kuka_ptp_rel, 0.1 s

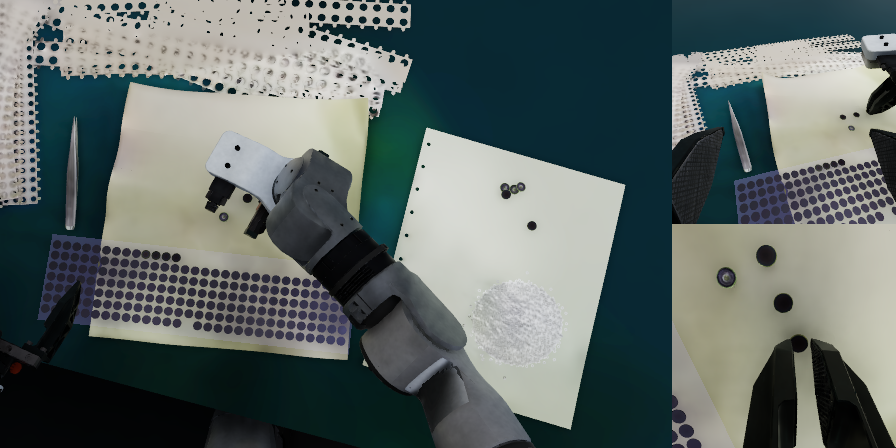R joints -77 11 29 58 -11 62 45, 327 70 17, 14 31 -94, 89 -46 -1, 9. L joints 6 28 58 -32 -16 51 -72, 229 278 157, 87 -38 -31, -38 -92 6, 82. Camera 149 -1 864, 17 0 -98, 0 -100 0

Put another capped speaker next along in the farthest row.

R: GRIP(24.1)
